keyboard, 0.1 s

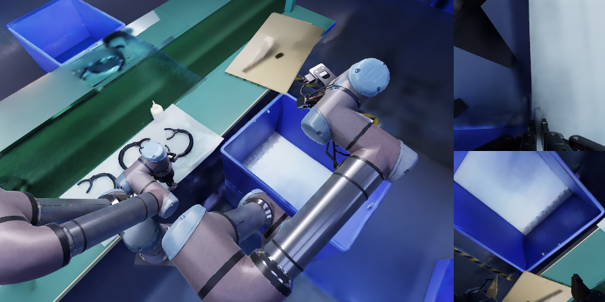R 288 630 524, 0 88 48, -100 -1 2, 88. L -257 1029 409, 0 100 0, -68 0 73, 9. Camera 1056, -1 87 49, 100 1 0

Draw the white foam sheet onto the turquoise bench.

L> x9
